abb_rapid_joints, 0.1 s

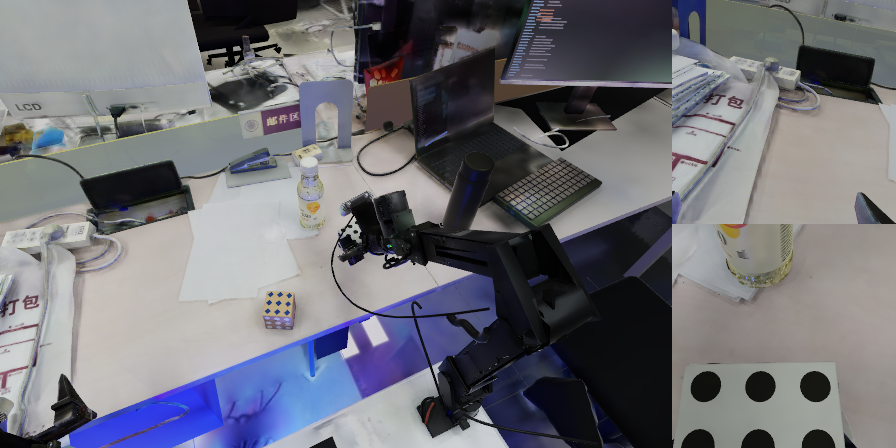R joints 1 82 38 -1 -9 -9, 372 -280 77, 70 16 -70, 21 -98 -1, 56. L joints 6 2 3 -7 4 -8, 242 314 157, 99 3 -13, 5 -99 15, 88. Camera -109 -6 750, 60 -28 -75, -41 -91 1
T_ROB_R: MoveAbsJ [0.7,81.5,38.4,-0.6,-9.1,-8.6], vmax, fine, tool0;
T_ROB_R: g_MoveTo 56.4;
T_ROB_L: MoveAbsJ [6.2,2.1,3.5,-7.3,3.9,-7.5], vmax, fine, tool0;
T_ROB_L: g_MoveTo 87.8;

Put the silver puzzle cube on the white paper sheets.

T_ROB_R: MoveAbsJ [7.1,83.9,41.0,-0.1,-6.6,-6.4], vmax, fine, tool0;
T_ROB_R: g_MoveTo 15.5;
